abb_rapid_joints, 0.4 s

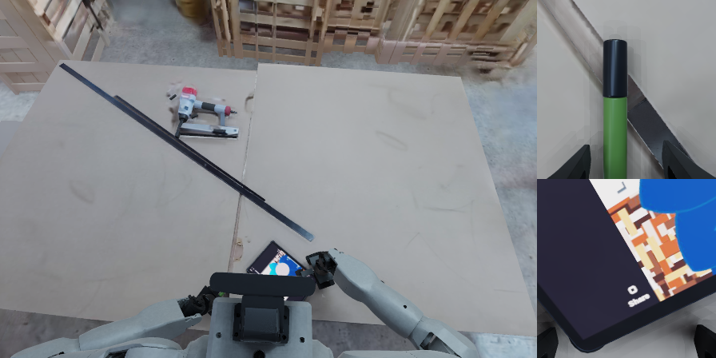R joints -8 -55 47 116 36 -24 74, 337 -205 13, -5 10 -99, 93 36 -1, 89. L joints -16 66 -46 -131 53 38 -28, 229 178 20, 32 -27 -91, -63 -78 1, 46. Camera 52 -16 1310, 49 2 -87, 4 -100 0
T_ROB_R: MoveAbsJ [-8.1,-54.5,47.0,115.6,36.3,-24.3,74.5], vmax, fine, tool0;
T_ROB_R: g_MoveTo 89.0;
T_ROB_L: MoveAbsJ [-16.2,66.0,-46.1,-130.8,53.3,37.8,-27.8], vmax, fine, tool0;
T_ROB_L: g_MoveTo 45.8;

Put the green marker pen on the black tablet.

T_ROB_R: MoveAbsJ [-7.8,-54.4,46.9,115.1,35.8,-23.8,74.1], vmax, fine, tool0;
T_ROB_L: MoveAbsJ [-15.7,65.9,-46.2,-130.3,53.2,38.2,-27.5], vmax, fine, tool0;
T_ROB_L: g_MoveTo 45.9;
